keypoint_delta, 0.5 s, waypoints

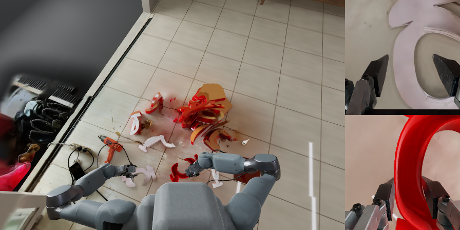R 142 1396 173, -25 95 -16, -46 3 89, 34. L -263 1426 199, 51 85 13, 18 4 -98, 57. Camera 1482, 1 90 43, 100 -1 0

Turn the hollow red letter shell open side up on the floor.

R499528494499503525514501490 L501510507498501491492507499
